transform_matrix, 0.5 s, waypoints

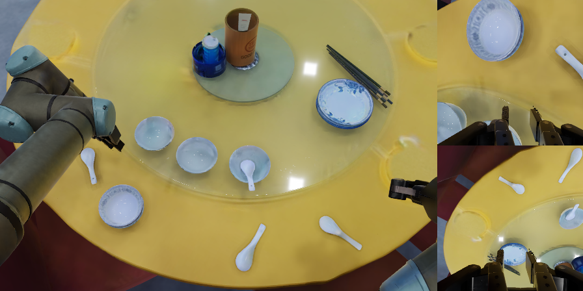R 380 -302 421, 50 2 -87, -3 100 0, 30. L 499 330 120, -5 -42 -91, 21 88 -42, 30. Camera 84 -37 1003, 47 10 -88, 21 -98 0
right matrix: -0.868 -0.028 0.495 0.380 -0.024 1.000 0.016 -0.302 -0.496 0.002 -0.869 0.421; gripper: 0.030
left matrix: -0.976 0.212 -0.046 0.499 0.211 0.884 -0.417 0.330 -0.048 -0.417 -0.908 0.120; gripper: 0.030

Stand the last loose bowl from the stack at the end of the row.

left matrix: -0.923 0.350 -0.159 0.385 0.384 0.836 -0.391 0.345 -0.003 -0.422 -0.907 0.098
